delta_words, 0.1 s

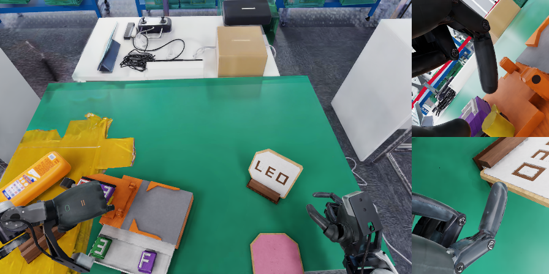R 278 582 224, -79 30 53, 60 27 75, 37, tips 80 128 64, 55 134 145, 33 95 74, 11 104 76, -11 113 68. L -278 636 222, 2 90 43, -99 6 -10, 25, tips 47 -127 87, 4 -131 147, -10 -96 73, -31 -98 75, -50 -97 68. Camera 734, 1 81 59, 100 -1 0

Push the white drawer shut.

R right 0 open 3t500500500r500500500 L right 14 down 2 near 47 tipnear 1 ccw 2 tipright 2 open 5t500500499i500501500m500500500l500500500
